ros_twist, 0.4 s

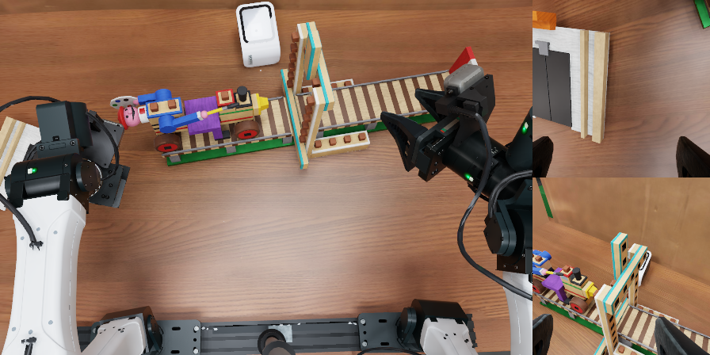R 288 -163 379, 76 57 -31, 58 -81 -9, 57. L 268 315 189, 33 21 -92, -21 -93 -29, 72. Camera 22 33 910, 31 -2 -95, -3 -100 1

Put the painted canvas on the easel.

right_twist: {linear: {x: 0.000, y: 0.000, z: 0.000}, angular: {x: 0.00, y: 0.00, z: 0.00}}
right_gripper: {position: 0.058}
left_twist: {linear: {x: 0.068, y: 0.107, z: 0.013}, angular: {x: -0.30, y: 0.01, z: -0.08}}
left_gripper: {position: 0.073}
